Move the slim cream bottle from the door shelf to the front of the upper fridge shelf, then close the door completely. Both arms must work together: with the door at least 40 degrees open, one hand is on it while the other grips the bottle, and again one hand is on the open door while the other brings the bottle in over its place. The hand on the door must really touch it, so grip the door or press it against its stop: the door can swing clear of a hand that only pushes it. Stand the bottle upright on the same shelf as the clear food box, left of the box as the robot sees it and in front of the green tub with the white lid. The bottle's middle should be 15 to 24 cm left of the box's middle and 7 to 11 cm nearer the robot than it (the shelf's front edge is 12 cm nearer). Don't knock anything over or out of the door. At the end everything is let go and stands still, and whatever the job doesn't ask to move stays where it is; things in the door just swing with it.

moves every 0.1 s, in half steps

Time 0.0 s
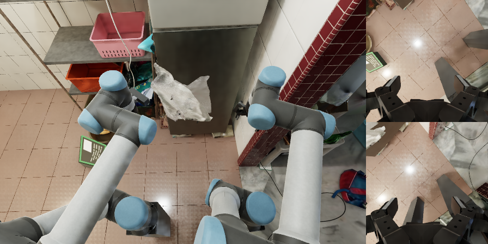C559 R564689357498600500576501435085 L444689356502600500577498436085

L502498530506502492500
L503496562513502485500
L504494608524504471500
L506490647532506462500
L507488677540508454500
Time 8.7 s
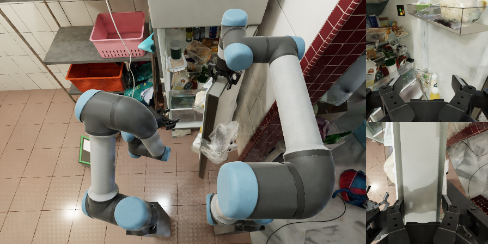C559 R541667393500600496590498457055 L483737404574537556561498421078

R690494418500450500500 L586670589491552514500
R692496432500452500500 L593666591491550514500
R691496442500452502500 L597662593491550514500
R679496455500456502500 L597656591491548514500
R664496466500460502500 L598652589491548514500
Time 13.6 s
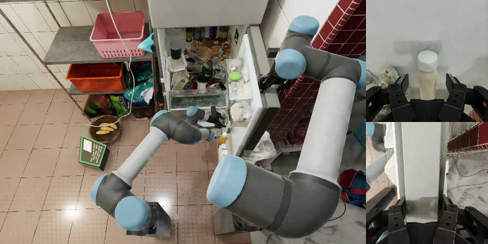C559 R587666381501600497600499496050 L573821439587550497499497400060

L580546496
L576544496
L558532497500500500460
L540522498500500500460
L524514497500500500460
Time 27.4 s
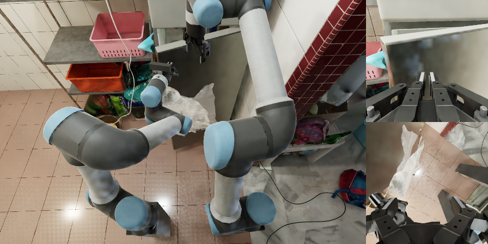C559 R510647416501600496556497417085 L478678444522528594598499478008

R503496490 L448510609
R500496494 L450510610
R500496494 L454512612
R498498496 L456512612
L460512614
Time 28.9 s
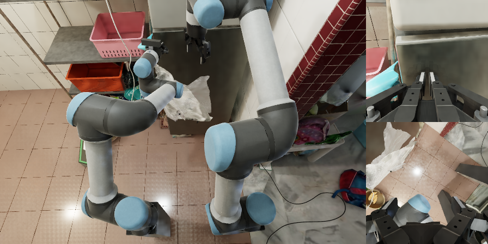C559 R511646415501600497556497417085 L466679484522528594598499478008

L481508449498500500540
L473506402498500500540
L467502368498500500540
L465500360500500500540
L469500364500500500540
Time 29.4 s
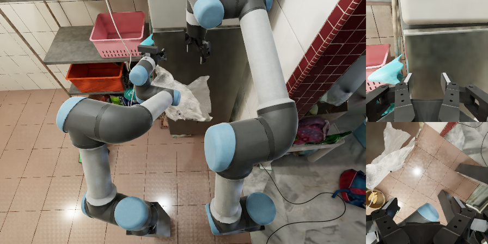C559 R511646415501600497556497417085 L462680470522529593597499478046

L477500399500500500540
L485500433500500500537
L492500462500500500531
L495502480500500500519
L499502490500500500505
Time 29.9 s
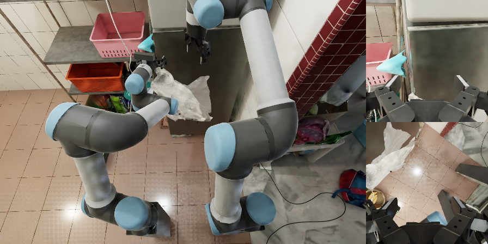C559 R511646415501600497556497417085 L460680460522528593597499478085

L498502496
hold
hold
hold
hold
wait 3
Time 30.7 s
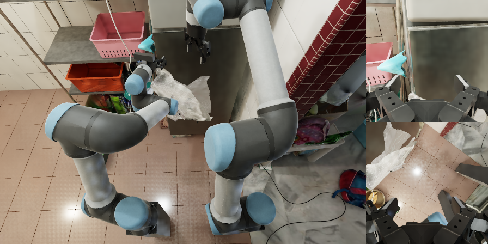C559 R511646415501600497556497417085 L460679460522528593597499478085

hold
hold
hold
hold
hold
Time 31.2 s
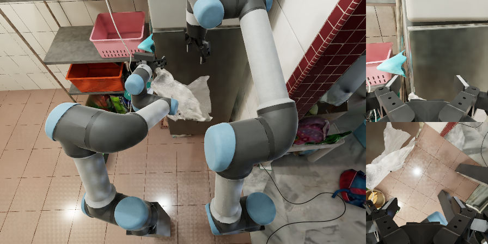C559 R511646415501600497556497417085 L460680460522528593597499478085

hold
hold
hold
hold
hold
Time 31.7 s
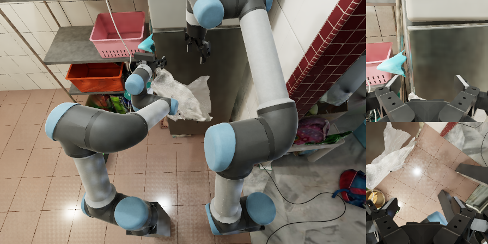C559 R511646415501600497556497417085 L460680460522528593597499478085

hold
hold
hold
hold
hold
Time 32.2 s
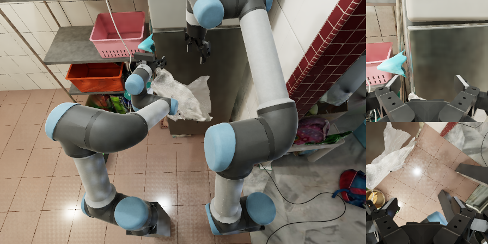C559 R511646415501600497556497417085 L460680460522528593597499478085

done
